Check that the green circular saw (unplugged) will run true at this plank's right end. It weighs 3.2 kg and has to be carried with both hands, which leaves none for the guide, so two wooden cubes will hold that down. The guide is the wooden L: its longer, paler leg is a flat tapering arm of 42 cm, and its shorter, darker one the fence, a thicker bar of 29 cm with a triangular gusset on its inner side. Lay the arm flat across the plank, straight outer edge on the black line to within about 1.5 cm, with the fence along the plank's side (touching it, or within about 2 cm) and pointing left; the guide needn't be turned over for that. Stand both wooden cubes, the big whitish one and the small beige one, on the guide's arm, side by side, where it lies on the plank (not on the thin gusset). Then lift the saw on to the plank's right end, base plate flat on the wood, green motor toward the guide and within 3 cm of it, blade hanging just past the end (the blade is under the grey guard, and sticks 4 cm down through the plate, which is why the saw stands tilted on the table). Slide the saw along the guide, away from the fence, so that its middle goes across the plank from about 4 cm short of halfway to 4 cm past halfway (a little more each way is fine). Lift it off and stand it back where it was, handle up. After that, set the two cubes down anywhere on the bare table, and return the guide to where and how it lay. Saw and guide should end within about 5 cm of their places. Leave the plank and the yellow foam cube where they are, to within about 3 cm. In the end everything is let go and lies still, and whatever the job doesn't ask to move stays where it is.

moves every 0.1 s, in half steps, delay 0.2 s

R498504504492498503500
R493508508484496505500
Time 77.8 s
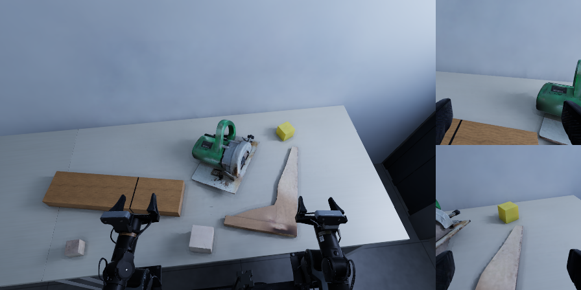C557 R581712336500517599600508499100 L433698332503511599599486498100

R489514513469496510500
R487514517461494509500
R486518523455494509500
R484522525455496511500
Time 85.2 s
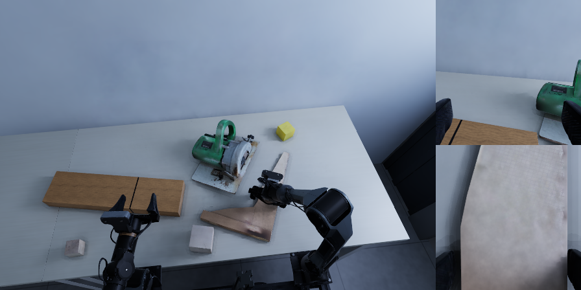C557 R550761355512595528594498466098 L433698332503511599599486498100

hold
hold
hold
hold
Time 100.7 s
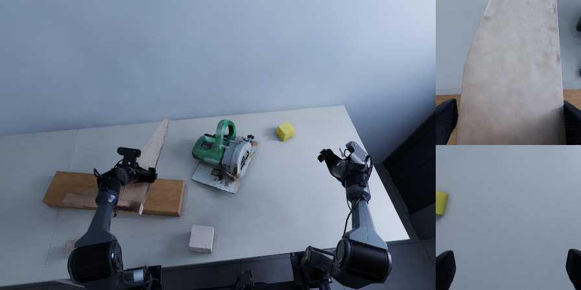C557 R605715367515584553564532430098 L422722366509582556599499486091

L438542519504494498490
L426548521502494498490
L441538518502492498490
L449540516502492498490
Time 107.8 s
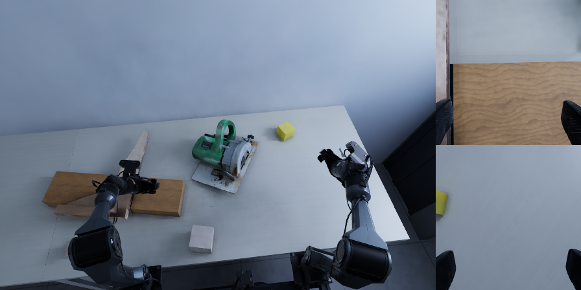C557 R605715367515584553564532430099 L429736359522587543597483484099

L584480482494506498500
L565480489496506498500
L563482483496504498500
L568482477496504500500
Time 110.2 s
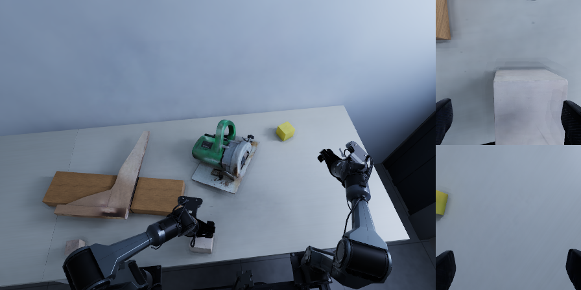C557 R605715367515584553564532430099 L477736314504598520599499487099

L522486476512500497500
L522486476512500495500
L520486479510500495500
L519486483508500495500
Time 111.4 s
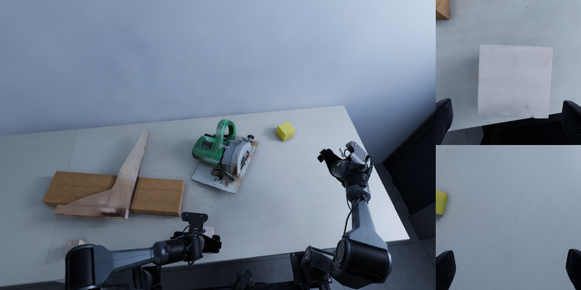C557 R605715367515584553564532430099 L480735305500595530600503492099

L512490497502504494500
L512492499502504494500
L510494501
L508496501
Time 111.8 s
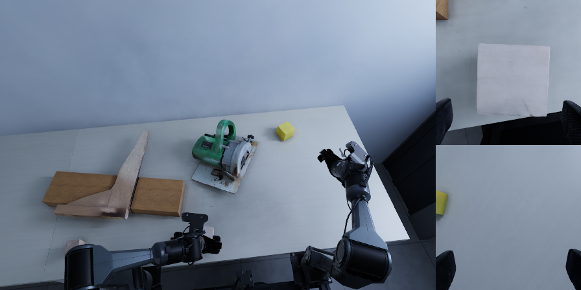C557 R605715367515584553564532430099 L481734305501595531600502490099

L506496500
L504498500
L504498500
L504500500
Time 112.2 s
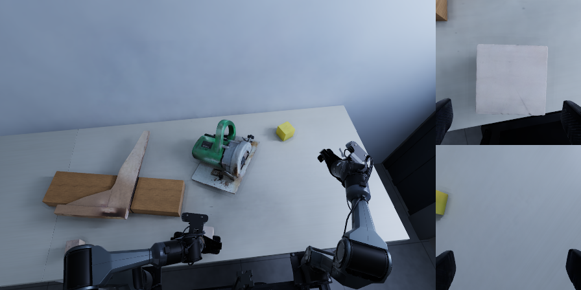C557 R605715367515584553564532430099 L481734305502595531599501490099

hold
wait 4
L503524510
L505548518
L504572526
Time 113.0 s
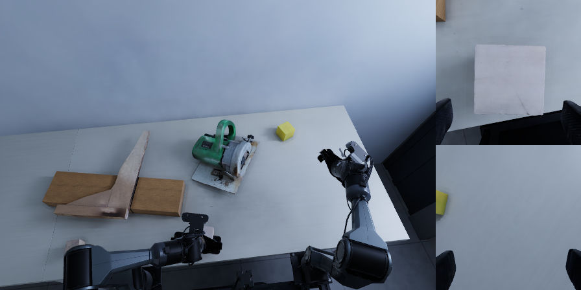C557 R605715367515584553564532430099 L482734305503595531599500489099

L498586530
L496562522
L497550516
L495544514
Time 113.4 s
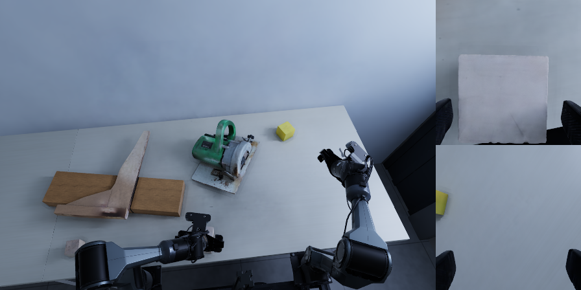C557 R605715367515584553564532430099 L483745309504595531599500489099

L493534510498500502460
L492522505498500504460
L492512501498498504460
L492510499498498502460
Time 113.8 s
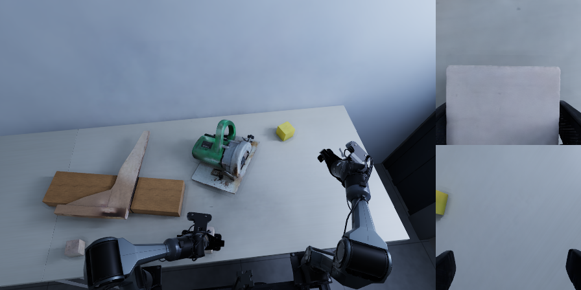C557 R605715367515584553564532430099 L483749310504595532599499489079

L492510499498498502460
L492508501498500504460
L494480502
L494450502
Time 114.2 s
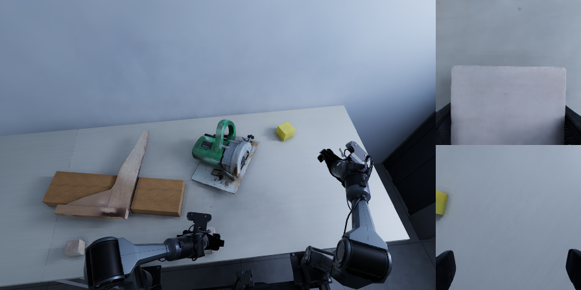C557 R605715367515584553564532430099 L483749310504595532599499489079

L493416514
L490386527498496502490
L480408551496496504490
L471440564494496506490
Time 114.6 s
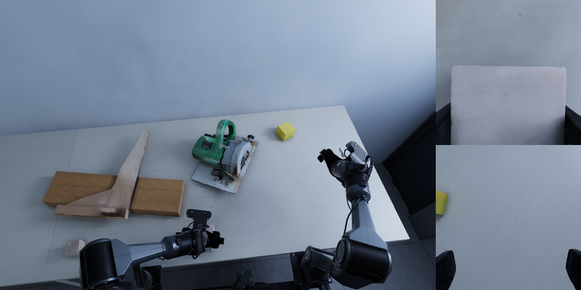C557 R605715367515584553564532430099 L483740313503595531599501489079

L463466571492498505490
L474478550494498504490
L472482550494500502490
L468482556494498502490
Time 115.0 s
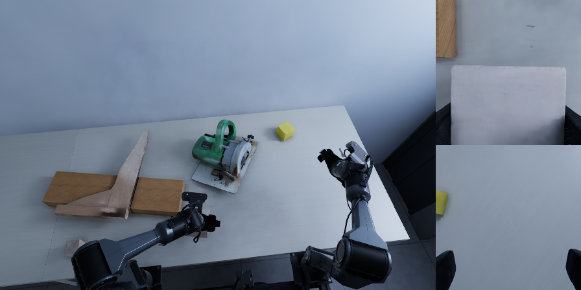C557 R605715367515584553564532430099 L478733324500596527600503491079

L459480569494500502490
L470482552
L466482548496500500490
L460480551
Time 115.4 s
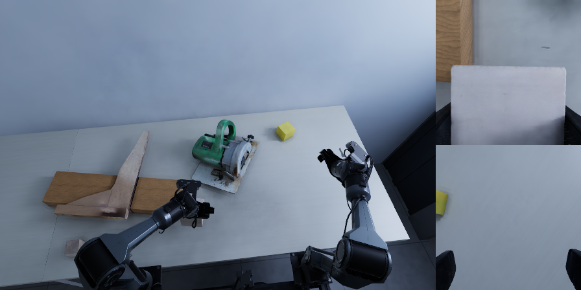C557 R605715367515584553564532430099 L472732334498597524600504492079

L449478560496500496490
L463480545
L461482543
L455482543498500496490
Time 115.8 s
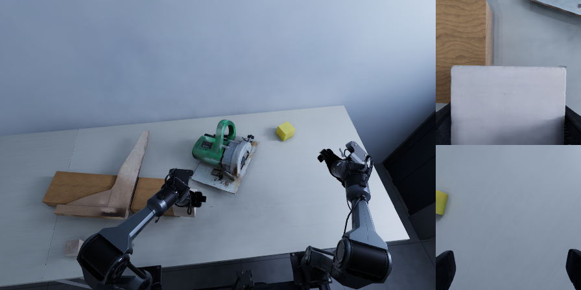C557 R605715367515584553564532430099 L464731342498597522600503493079

L444480552
L457480539
L455480537
L447478536
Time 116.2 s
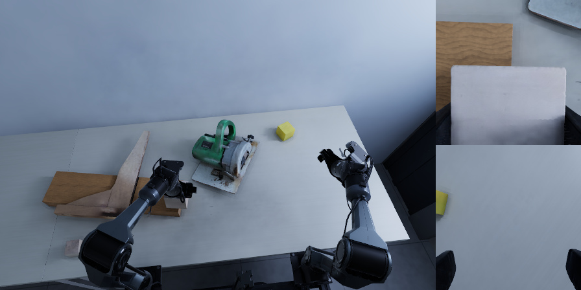C557 R605715367515584553564532430099 L456730350499598521600502493079

L437478543
L453480533
L452480530502502496490
L444478530502502494490
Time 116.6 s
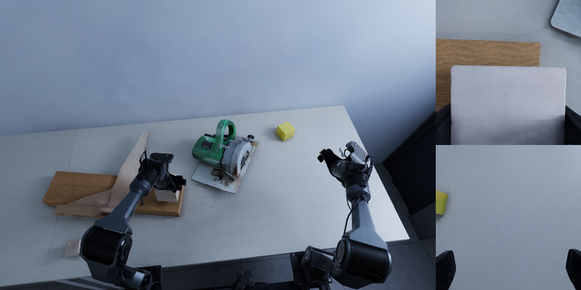C557 R605715367515584553564532430099 L446729356499598521600502493079

L431478533504502494490
L448478526
L448478522
L440478522504502496490
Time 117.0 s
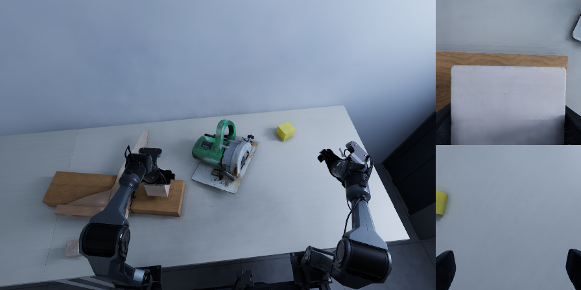C557 R605715367515584553564532430099 L436728361501598522600500493079

L428476525506502496490
L447478518506502496490
L445478516506502496490
L439478514506502496490
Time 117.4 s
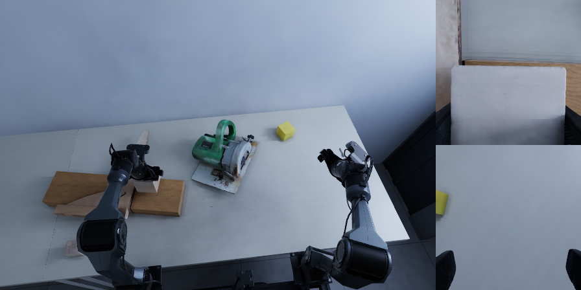C557 R605715367515584553564532430099 L425727364502597523600500493079

L427476517508502497490
L445476512506502498490
L445480510508502499490
L441484506508502499490
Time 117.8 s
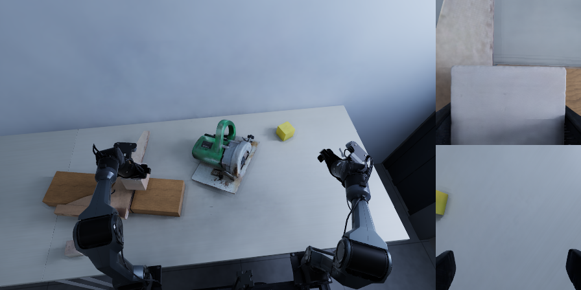C557 R605715367515584553564532430099 L413726366502597525600499493079

L437486505508502499490
L449484506508502499490
L471496510508502499490
L487506509508502499490
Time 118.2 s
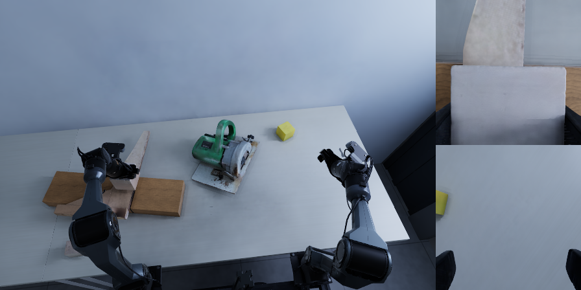C557 R605715367515584553564532430099 L403727365502597526600499493079

L493512512508502499490
L495514508508500499490
L495508508506500498490
L497504508506500498490
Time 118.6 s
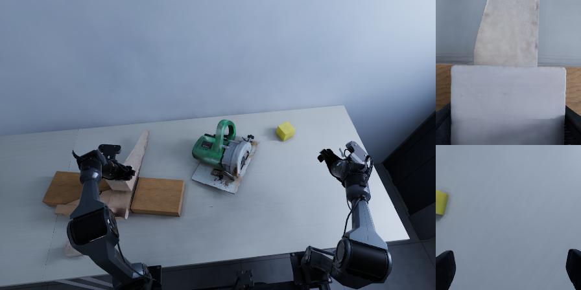C557 R605715367515584553564532430099 L401731366503596527600499492079

L501502508506500498490
L501508508506498500490
L501514508
L501514508
